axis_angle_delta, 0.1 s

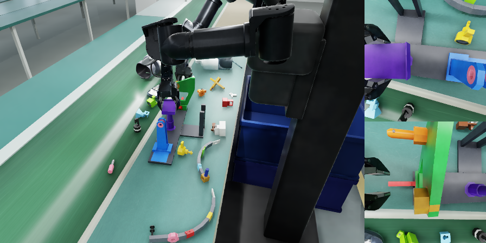R 390 -277 94, -3 26 -96, 99 11 0, 32. L 387 -19 125, -2 -1 -100, 97 23 -3, 60. Camera 52 989 788, 21 -79 -57, -97 -26 0

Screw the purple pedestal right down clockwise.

right gripper: 3.2
left position: 0.1 0.1 0.0; rotation: 0.03 -0.04 -1.00 19.5; gripper: 4.8
